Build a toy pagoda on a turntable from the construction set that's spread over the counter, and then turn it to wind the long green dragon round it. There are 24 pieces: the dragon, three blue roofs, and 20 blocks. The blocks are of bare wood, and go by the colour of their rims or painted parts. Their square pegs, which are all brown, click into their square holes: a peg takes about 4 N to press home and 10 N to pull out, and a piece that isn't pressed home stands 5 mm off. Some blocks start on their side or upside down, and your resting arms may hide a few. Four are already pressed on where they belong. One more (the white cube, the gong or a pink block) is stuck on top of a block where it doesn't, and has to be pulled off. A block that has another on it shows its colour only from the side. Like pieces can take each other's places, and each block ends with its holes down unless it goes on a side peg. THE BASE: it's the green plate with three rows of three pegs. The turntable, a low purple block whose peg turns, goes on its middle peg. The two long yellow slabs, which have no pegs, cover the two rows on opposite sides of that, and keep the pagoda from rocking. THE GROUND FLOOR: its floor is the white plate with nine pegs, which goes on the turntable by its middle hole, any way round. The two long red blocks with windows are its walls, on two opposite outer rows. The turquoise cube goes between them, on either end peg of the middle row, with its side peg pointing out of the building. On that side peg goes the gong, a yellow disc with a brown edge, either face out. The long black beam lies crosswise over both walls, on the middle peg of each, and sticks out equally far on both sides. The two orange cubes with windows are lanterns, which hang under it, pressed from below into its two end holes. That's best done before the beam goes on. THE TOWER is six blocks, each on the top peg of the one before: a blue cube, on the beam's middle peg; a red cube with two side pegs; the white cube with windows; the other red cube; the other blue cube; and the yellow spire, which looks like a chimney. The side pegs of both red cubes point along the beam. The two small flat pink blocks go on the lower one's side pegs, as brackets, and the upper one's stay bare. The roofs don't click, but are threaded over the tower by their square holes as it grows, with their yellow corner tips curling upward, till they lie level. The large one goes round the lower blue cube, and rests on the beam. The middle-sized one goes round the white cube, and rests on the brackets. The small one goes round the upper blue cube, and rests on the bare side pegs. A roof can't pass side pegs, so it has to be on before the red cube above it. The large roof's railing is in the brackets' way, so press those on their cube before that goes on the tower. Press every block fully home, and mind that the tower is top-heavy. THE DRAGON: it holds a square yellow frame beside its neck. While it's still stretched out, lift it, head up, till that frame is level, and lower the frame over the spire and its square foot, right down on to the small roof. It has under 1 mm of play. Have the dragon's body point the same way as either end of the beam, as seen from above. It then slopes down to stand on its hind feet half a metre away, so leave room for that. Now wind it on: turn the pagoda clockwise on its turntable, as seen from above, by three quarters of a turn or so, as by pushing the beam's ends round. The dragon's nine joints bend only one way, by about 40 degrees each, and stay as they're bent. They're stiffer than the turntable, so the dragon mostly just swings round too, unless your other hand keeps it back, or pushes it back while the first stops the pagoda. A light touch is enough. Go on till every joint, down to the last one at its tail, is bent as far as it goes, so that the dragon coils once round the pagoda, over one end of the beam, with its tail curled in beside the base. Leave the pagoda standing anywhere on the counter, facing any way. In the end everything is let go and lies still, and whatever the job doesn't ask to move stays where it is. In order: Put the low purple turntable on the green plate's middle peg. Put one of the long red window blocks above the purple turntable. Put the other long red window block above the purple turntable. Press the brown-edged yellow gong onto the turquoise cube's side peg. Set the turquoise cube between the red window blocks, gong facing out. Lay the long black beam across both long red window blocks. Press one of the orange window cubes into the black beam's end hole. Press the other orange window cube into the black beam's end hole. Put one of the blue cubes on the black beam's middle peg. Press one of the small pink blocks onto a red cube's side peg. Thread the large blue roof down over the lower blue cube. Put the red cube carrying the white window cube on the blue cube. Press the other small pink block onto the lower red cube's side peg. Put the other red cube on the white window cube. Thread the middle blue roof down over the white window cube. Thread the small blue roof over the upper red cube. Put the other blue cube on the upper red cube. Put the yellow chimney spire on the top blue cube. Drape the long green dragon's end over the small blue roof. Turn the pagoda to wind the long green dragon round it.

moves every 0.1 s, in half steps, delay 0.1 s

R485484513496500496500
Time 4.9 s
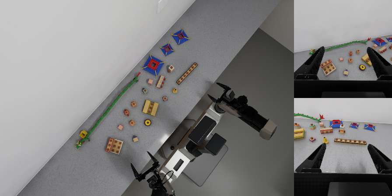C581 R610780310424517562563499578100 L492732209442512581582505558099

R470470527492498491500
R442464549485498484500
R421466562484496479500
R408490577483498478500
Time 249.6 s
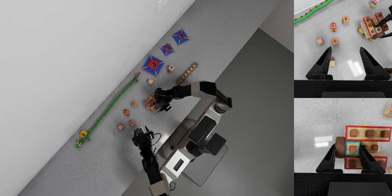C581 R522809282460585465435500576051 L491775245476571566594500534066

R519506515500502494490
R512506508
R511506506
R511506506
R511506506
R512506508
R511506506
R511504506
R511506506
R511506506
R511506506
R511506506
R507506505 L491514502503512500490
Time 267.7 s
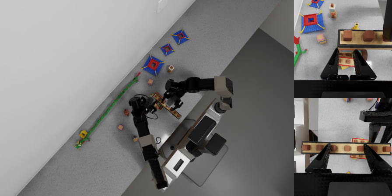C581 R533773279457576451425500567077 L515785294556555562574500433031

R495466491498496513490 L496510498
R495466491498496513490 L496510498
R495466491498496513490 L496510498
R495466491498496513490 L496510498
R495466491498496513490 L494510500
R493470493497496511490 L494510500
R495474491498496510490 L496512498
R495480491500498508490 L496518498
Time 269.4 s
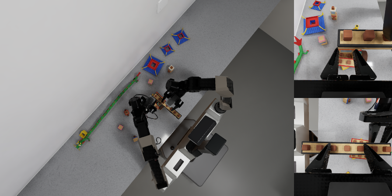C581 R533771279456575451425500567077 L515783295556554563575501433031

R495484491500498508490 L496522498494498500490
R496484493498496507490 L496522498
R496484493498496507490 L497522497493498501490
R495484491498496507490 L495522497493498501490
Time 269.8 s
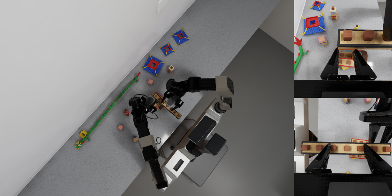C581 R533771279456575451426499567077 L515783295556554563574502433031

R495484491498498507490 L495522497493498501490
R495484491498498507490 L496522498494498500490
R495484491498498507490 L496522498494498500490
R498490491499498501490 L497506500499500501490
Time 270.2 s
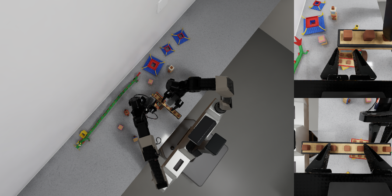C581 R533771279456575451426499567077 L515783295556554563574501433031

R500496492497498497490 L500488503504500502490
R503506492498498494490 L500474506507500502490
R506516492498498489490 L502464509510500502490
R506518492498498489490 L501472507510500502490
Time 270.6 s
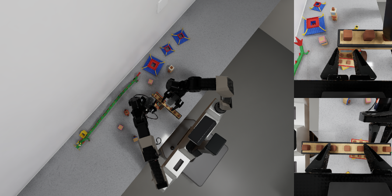C581 R533769279456575451425499567077 L515781295555554564575502433031

R503516492498498491490 L500478506508500503490
R503520492498500491490 L501484504507500502490
R503522492498500491490 L501484504
R496500493499498501490 L500510500497500500490
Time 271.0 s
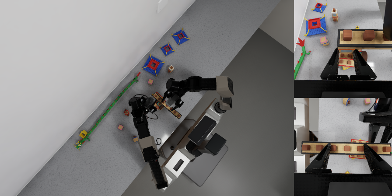C581 R532769279455575451425499566077 L515781295555553565575503434031

R486476494499498511490 L499534496487498501490
R486480494499498511490 L498534494487498501490
R489480494499498511490 L497534497490498501490
R489482494499496511490 L500534497492498500490
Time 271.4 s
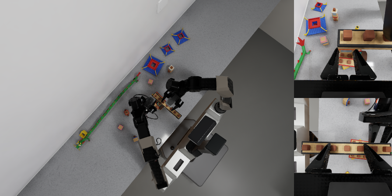C581 R532769279455575451425499567077 L515781295554554564575503434031

R489480494499496511490 L500532497492498500490
R491480492498498510490 L499532496492498500490
R491480492498498510490 L499532496490498501490
R491480492498496510490 L499530496490498501490
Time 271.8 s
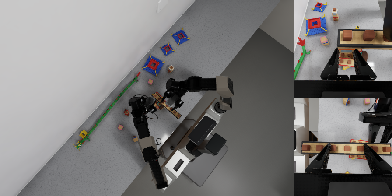C581 R532769279455575451425499567077 L515781295554554564575503434031

R491478492498498510490 L500530497490498501490
R489478494499498511490 L500530497492500500490
R491480492499498511490 L500530497492500500490
R491480492498498510490 L500532497492498500490
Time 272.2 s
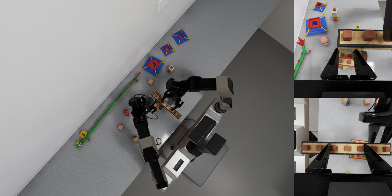C581 R532769279455575451425499567077 L515781295554554564575503434031

R491480492498496510490 L500532497492498500490
R491478492498496510490 L499530496490498501490
R491478492498496510490 L499530496489498499490
R489478494498498510490 L500530497492498500490
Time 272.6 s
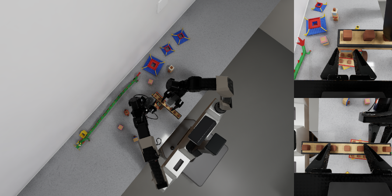C581 R532769279455575451425499567077 L515781295554554564575503434031

R489480494498498510490 L500532497492500500490
R491480492498496510490 L500532497492500500490
R491480492499496511490 L500532497490498498490
R489480494499498511490 L500532497490498498490
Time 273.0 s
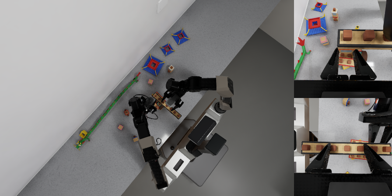C581 R532769279455575451425499567077 L515781295554554564575503434031

R492482494498498510490 L499516499494500500490
R495482491497498508490 L500498500500500500490
R493484493498498507490 L500502500500500500515
R493486493497498505490 L500508500500500500515
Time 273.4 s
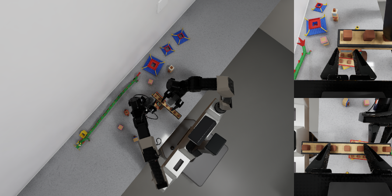C581 R532768279454574451425498567077 L515780295554554565575504434032

R493490493 L501510499497500500513
R500508500 L500506500
R500514500
R500514500
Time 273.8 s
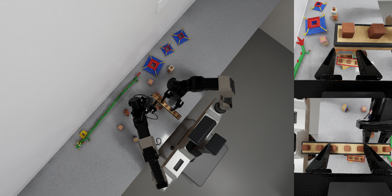C581 R531764278451571449425495566077 L515781294554554564575503434045

R500514500
R500514500 L487494485
R500514500 L475484469
R500514500 L460472455
R501512501 L450464450
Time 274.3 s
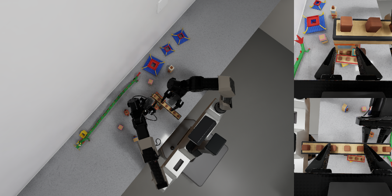C581 R531765278451571449425496566077 L512780290555555563574502433045

R503510500 L465474467
R503506500 L481484488
R501504501 L496494496
hold
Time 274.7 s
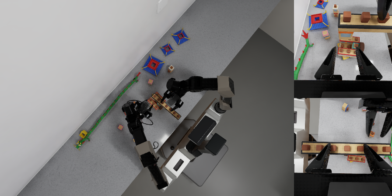C581 R531765278452571449425496566077 L507777286554555564575502434045

hold
R501504501
R503504500
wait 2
L490514501500486500510
L479528500500474500510
L468548491499460499506
L458556489499450499500
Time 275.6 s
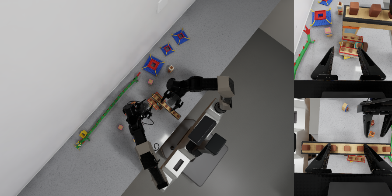C581 R531765278452571449425496566077 L504782287543554572585502447055

L453562486497444500500
L451564487497444500500
L454568487499444499500
L455572489499444499500
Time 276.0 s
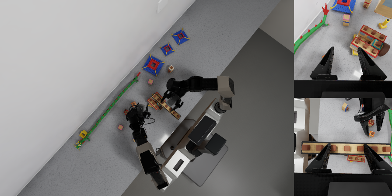C581 R531765278452571449425496566077 L492795285510555583599501487055

L459574491496446498500
L464580492495448497500
L471572494495456497500
L479564495495464497500
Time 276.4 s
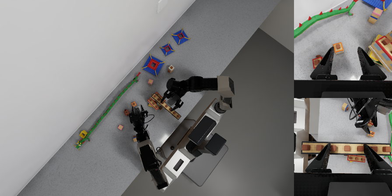C581 R531765278452571449425496566077 L483807284479556580597500525055

L482552498497470497500
L485546498499474499500
L493532498497486500500
L503520500
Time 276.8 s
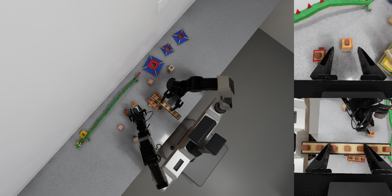C581 R531765278452571449425496566077 L479814283466557575591500541055

L504508502
hold
hold
L501522510500496497500
L499540520501492499500
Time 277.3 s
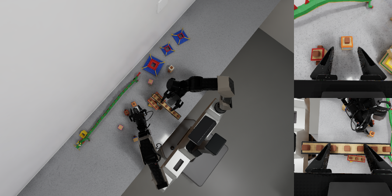C581 R531765278452571449425496566077 L479815283465557574591500542055

L499550523
L499550523
L496538517
L495528512
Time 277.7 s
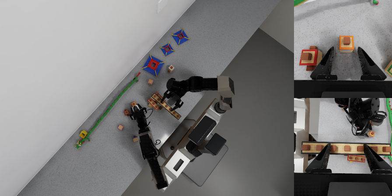C581 R531765278452571449425496566077 L478823287464557574590500544055

L497516505
L497508503
L499502501500498500460
L499500501500498500460
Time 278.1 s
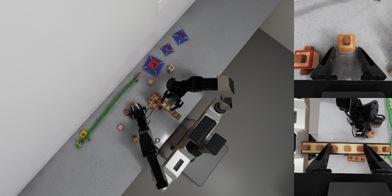C581 R531765278452571449425496566077 L478825288464558573590500544042

L499500501501498499460
L500498503501500499470
L500500503500500500470
L499500501500500500470
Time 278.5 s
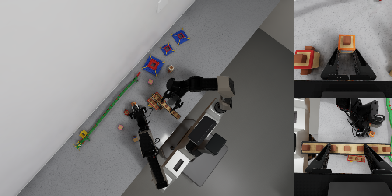C581 R531765278452571449425496566077 L478824288463557573589500545031

L499480501
L499460501
L497442503
L495430507
L498450507
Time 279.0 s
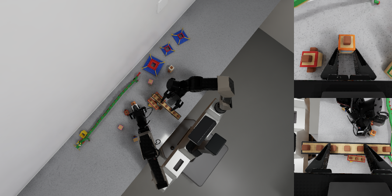C581 R531765278452571449425496566077 L478818287464559572589500545031

L500472506
L500490503
hold
hold
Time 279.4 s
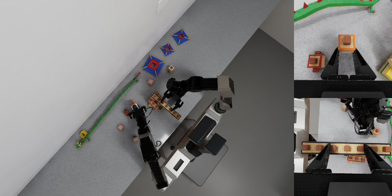C581 R531765278452571449425496566077 L478815288464558573589500545031

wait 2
R489504521500512503490 L515482484500510503490
R479508540498522504490 L530466465497520505490
R470510569495536507490 L549438438501528510490
R465512593497548508490 L558412424506532513490
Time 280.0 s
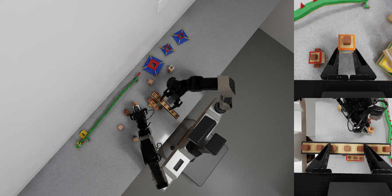C581 R527766283444569454434496575077 L483811282471558576594504533031

R468514593498552510490 L573402422505524514490
R471514579498554510490 L579400427503516516490
R466512552497548511490 L585430470502520517490
R457508527495542512490 L582460508500524518490
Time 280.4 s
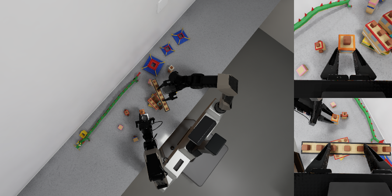C581 R521768298428565475463495593077 L495798270476556579597512521031

R456504504492532512490 L566480527499522514490
R457504488491522511490 L552482529498516510490
R457506485490518509490 L530478519500508506490
R457506485490518509490 L519474510
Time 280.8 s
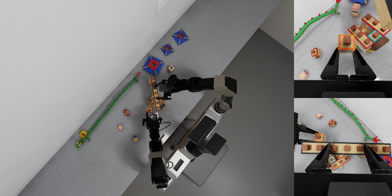C581 R512769300419558491488499599077 L507793274481555581597521508031

R474504489495510507490 L510484502
R491504492 L504486502
L501496501
hold
